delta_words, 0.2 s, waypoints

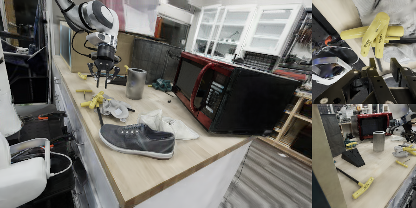R -195 213 628, 10 83 -54, 98 1 20, 29. Camera 313, 7 38 92, 98 -19 0

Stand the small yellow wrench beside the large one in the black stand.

R right 3 down 20 near 13 tipaway 0 close 1
